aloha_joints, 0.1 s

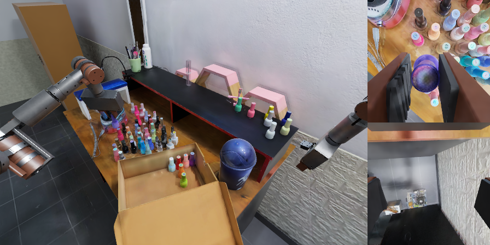R joints -62 43 98 -119 55 127 -8, 579 -459 167, 27 -1 -96, 60 -78 17, 72. L joints -151 -73 130 -70 -35 96 -35, 824 332 210, 34 -3 -94, -9 -100 0, 19. Torso joints 542. Base. Head 0 37. Camera 149 -1 676, 80 0 -61, 0 -100 0
[-2.638, -1.271, 2.261, -1.216, -0.617, 1.671, -0.614, 0.27, -1.089, 0.743, 1.702, -2.078, 0.966, 2.211, -0.132, 1.00, 0.542, 0.000, 0.000, 0.000, 0.000, 0.652]

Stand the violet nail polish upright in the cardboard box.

[-2.632, -1.308, 2.285, -1.334, -0.610, 1.762, -0.722, 0.16, -1.089, 0.743, 1.702, -2.078, 0.966, 2.211, -0.132, 1.00, 0.542, 0.000, 0.000, 0.000, 0.000, 0.653]
